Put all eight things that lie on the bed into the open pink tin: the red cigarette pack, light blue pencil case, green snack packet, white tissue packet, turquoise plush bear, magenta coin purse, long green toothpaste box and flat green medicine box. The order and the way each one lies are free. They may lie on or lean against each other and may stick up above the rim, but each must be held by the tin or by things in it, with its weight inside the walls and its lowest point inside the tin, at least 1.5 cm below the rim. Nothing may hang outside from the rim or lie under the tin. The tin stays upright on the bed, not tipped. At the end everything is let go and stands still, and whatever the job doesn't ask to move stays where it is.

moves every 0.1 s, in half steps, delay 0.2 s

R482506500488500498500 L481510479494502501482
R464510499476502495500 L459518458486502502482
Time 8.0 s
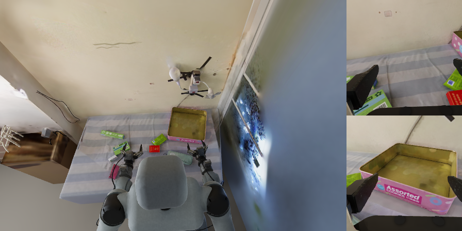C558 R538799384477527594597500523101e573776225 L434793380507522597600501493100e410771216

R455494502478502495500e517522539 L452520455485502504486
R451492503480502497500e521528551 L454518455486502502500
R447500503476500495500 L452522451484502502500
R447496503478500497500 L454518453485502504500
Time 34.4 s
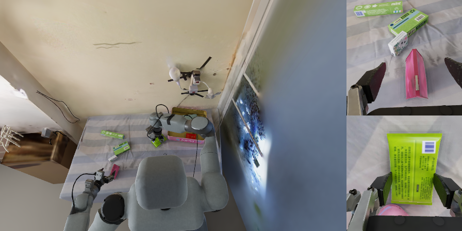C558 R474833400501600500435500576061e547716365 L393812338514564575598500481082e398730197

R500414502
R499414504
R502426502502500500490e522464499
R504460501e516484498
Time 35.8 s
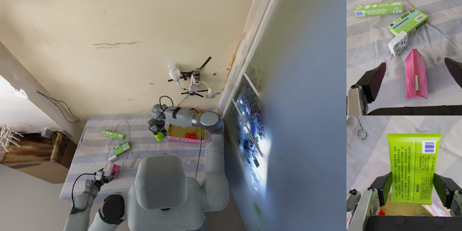C558 R482812403501600502441498581061e559706364 L393812338514564575598500481082e398730197

R573496526506518501490
R541498514502508500490
R541500512502508500490
R554498518506512501490e540482487
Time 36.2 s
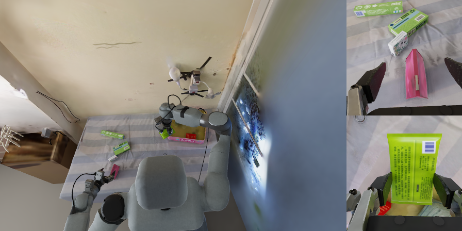C558 R493811407500600505448495585061e568705362 L393812338514564575598500481082e398730197

R573498526506516501490e551480483
R546498514504508501490
R544500514504510501490
R556500518504512503490
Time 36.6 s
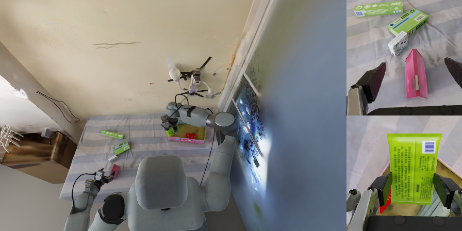C558 R504811411500600509455492589061e576703359 L393812338514564575598500481082e398730197

R573498526506516503490
R546500516504510501490
R541500514502508500490e522486489
R554500520504512503490e530484484
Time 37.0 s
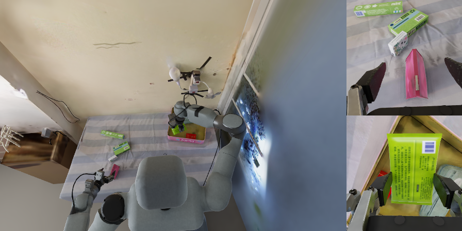C558 R515811414499599512464489592061e584702356 L393812338514564575598500481082e398730197

R577498529506516501490
R548500515504510501490
R542500514504508503490
R554500520504512503490
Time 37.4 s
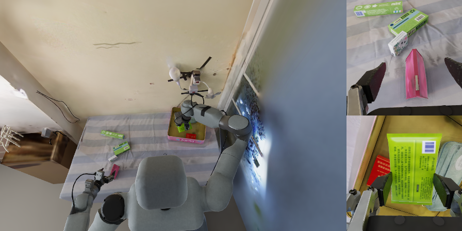C558 R525811418499599514472486595061e590701353 L393812338514564575598500481082e398730197

R573498526506516503490
R546500518504510503490
R548502517504510503490
R556502522506512503490e521490483
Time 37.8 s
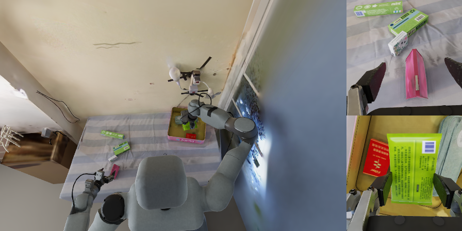C558 R537810422498598518480482596061e597701349 L393812338514564575598500481082e398730197

R560504520504514503490e521490483
R544520516502510500490
R530538514504506501490
R522562505
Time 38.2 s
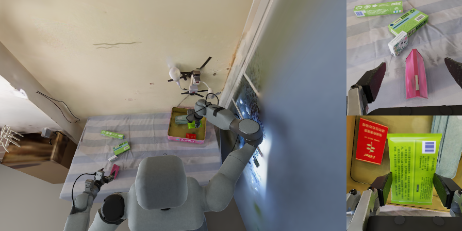C558 R545812426498598520487480597061e600702347 L393812338514564575598500481082e398730197

R512574500
R504560499
R500548498
R500544502
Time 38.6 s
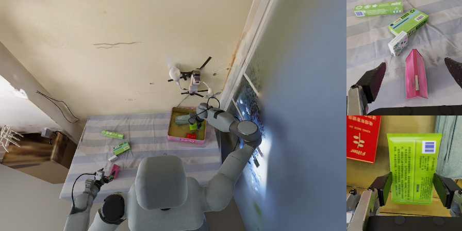C558 R548824426499598521489479597061e600707347 L393812338514564575598500481082e398730197

R500538500
R500530500e486504510
R499514504500500502516e489498509
R504504503500500500516
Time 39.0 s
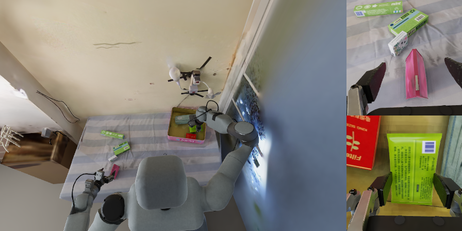C558 R548831426498598521489479597061e598710349 L393812338514564575598500481082e398730197

R503498505500502500514
R502500502500500500505
hold
hold
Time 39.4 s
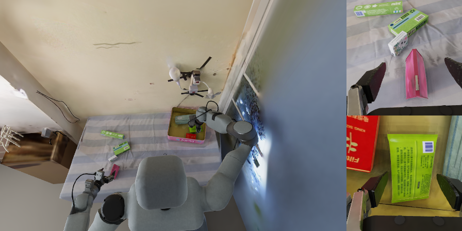C558 R548831426498598521489479597075e597710349 L393812338514564575598500481082e398730197

hold
R502482502
R502462502
R500430502
R498414500
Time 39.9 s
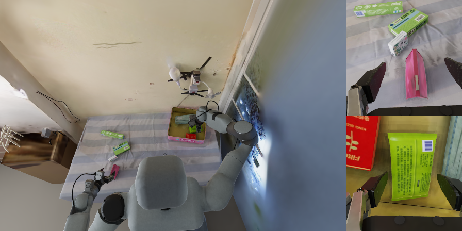C558 R548826426498598520489479597075e598706348 L393812338514564575598500481082e398730197

R496416497
R497430492
R497462492
R496488497e498486500
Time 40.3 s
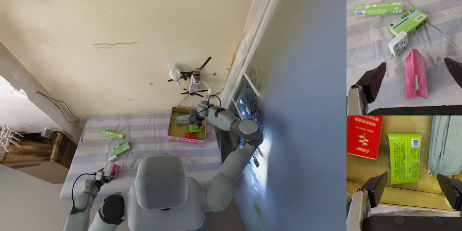C558 R548813425498598521489479597075e600701346 L393812338514564575598500481082e398730197

Re495492503
hold
hold
hold
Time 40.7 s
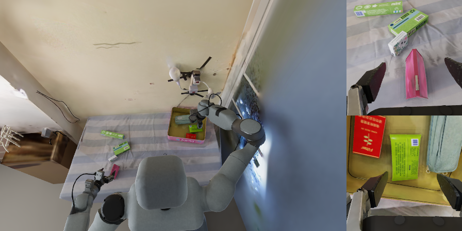C558 R548811425498598521489479597075e601698345 L393812338514564575598500481082e398730197

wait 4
R521480491500500500525 L502524502500502500500
R543462480500500500525 L504548503500504500500
R558452478500502500518 L504562501500506498500
R534472485500502500505 L502540500
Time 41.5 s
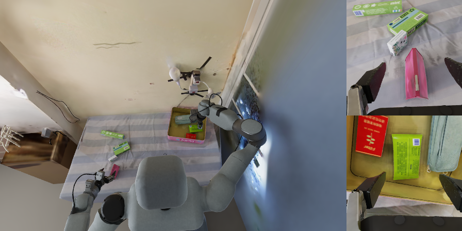C558 R553806423498598521489479597097e604696342 L394818339516564575598500479082e396732199

R532472484 L500534498
R544464476 L502536502
R558454476 L500546500
R532470486e518480472 L500528500
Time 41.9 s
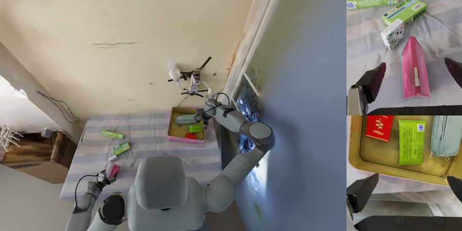C558 R560801419498598521489479597100e610693336 L394824338517564575598500478082e395735201

R532470484e516480472 L500520500
R543462478 L500518502
R558454478 L500524500
R534472487 L500516502
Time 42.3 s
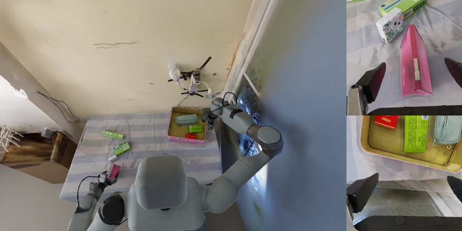C558 R568794415498598521489479597100e614690329 L394830338517564575598500478082e394738202

R511490495 L500514502
R501500496 L498514502
R503502496 L498510500500500502460
L500504500500500502460
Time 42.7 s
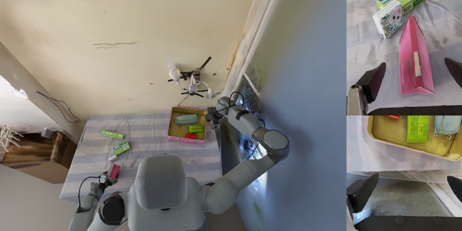C558 R572790414498598521489479597100e618689324 L394833338517564575598500478077e394739203

L502500502500500500460
L502500502500500500460
L500500502500500500460
L500502498498500500463
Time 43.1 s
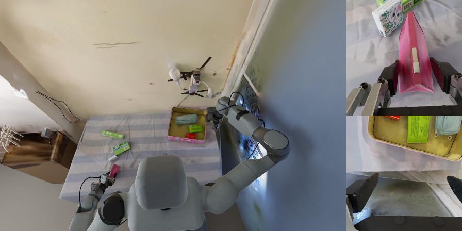C558 R572790414498598521489479597100e618689324 L394833339517564575598500478038e394740203

L500502498498500500464
L500502500500500500464
hold
hold
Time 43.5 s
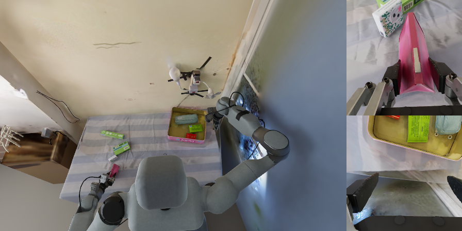C558 R572790414498598521489479597100e618689324 L394833339517564575598500478037e394740203

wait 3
L500484498
L500466498
L502440502
L501426504
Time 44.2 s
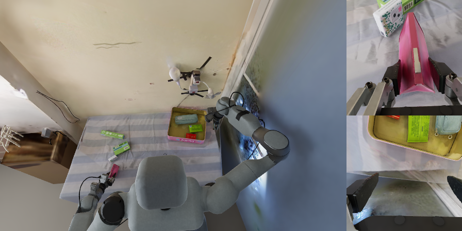C558 R572790414498598521489479597100e618689324 L393831338516564575598500479037e394738202

L501444504
L502450502
L504450501
L504448503
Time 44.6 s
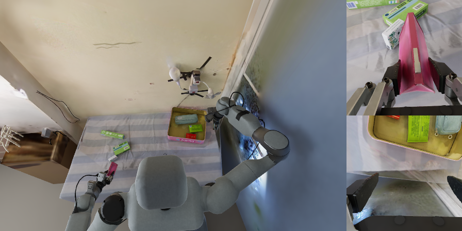C558 R572790414498598521489479597100e618689324 L393820338516564575598500479037e395733200

L504456503
L502472502
L504478503
L504478503
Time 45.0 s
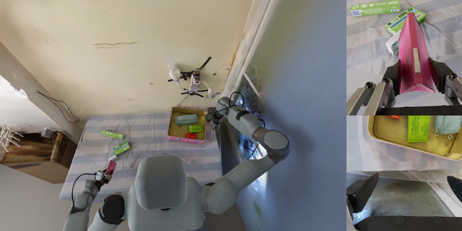C558 R572790414498598521489479597100e618689324 L394812338516564575598500479037e397730198

L506478503
L503480505
L504480503
L504480503500502500490
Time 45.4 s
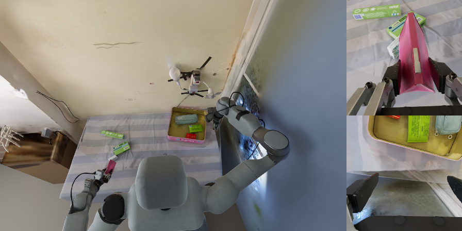C558 R572790414498598521489479597100e618689324 L394809339516564575598500479037e397729197

L506480503
L504486503
L504492503
L504496503
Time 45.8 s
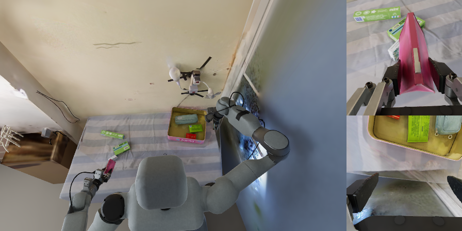C558 R572790414498598521489479597100e618689324 L394807339517564575598500478037e398728197

L504496503
L504496503
L504496503
L504496503
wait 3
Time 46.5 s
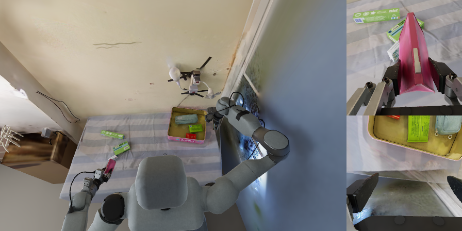C558 R572790414498598521489479597100e618689324 L395806339517564575598500478037e397729198

hold
L524502515498506502490
L550502529496510501490
L569498540498512502490
L551498527500508500490
L551500527500510500490
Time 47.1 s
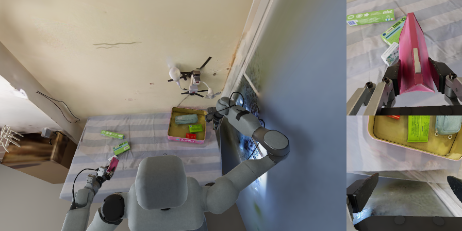C558 R572790414498598521489479597100e618689324 L402807343519566572596501474036e393730201

L556504532496510501490
L569500540498514502490
L550496529500510500490e454498542
L549500527498508500490e449494549
